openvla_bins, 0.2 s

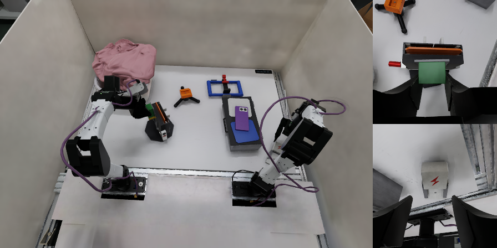R 484 92 1004, -3 50 87, 85 46 -23, 70. L -179 -63 932, 79 0 62, 44 70 -57, 38. Camera 988, 2 -48 -87

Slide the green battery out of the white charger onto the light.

128 128 128 128 128 128 207 127 131 132 128 128 128 64
